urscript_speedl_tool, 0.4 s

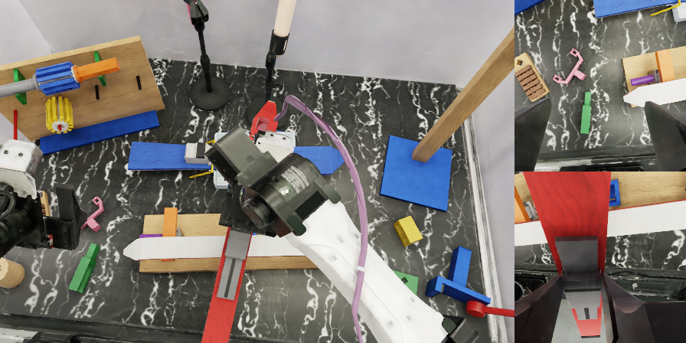R -14 642 201, -15 94 32, 96 21 -16, 36. L -321 607 207, 13 65 75, 98 0 -18, 91. Camera 893, 1 91 41, 100 -1 0

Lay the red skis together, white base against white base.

speedl(in_tool([-0.020, -0.026, 0.000, 0.10, -0.03, -0.69]), a=5) # right
rq_move(255) # right
speedl(in_tool([0.001, 0.000, -0.001, 0.00, 0.00, 0.01]), a=5) # left
rq_move(0) # left
